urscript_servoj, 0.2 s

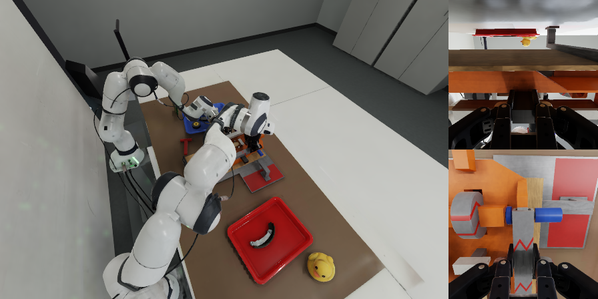R joints 23 39 10 -63 -6 101 31, 637 -34 159, -1 0 -100, 4 -100 0, 25. L joints -16 28 9 -115 -97 91 -36, 579 121 124, 5 -100 -1, 100 5 1, 25. Camera 245 -528 951, 26 55 -79, 90 -43 0
servoj([0.4016, 0.6736, 0.1757, -1.0970, -0.1095, 1.7651, 0.5354]) # right
rq_move(182) # right
servoj([-0.2753, 0.4862, 0.1550, -2.0142, -1.7007, 1.5849, -0.6236]) # left
rq_move(181) # left

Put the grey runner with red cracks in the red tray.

servoj([0.3988, 0.6322, 0.1797, -1.1666, -0.1062, 1.7952, 0.5407]) # right
rq_move(254) # right
servoj([-0.2727, 0.4837, 0.1561, -2.0173, -1.6987, 1.5821, -0.6212]) # left
rq_move(255) # left
